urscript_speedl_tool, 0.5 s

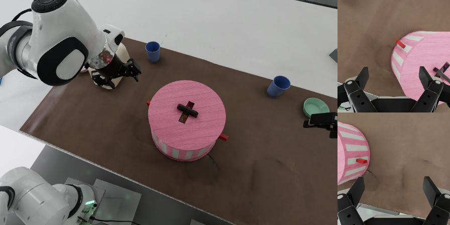R 434 510 188, -16 94 29, 93 24 -29, 87. L -159 547 381, 19 97 14, 96 -21 19, 88. Camera 859, -1 90 43, 100 1 0

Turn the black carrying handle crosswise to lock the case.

speedl(in_tool([0.000, 0.000, 0.000, 0.00, 0.00, 0.00]), a=5) # right
rq_move(1) # right
speedl(in_tool([0.046, -0.101, -0.050, -0.12, 0.01, 0.43]), a=5) # left
rq_move(1) # left
